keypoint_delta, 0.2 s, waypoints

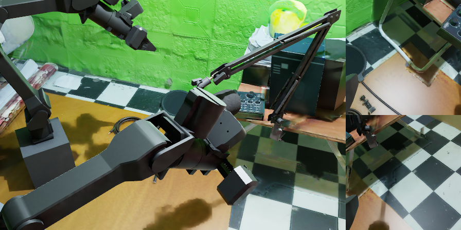R 117 510 475, 64 60 48, 50 15 -85, 86. L -78 518 941, 72 67 19, 43 -21 -88, 86. Camera 927, 0 64 76, 100 0 0

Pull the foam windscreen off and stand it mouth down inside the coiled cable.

R444519506495466520495500530 L524511474510457456527514441
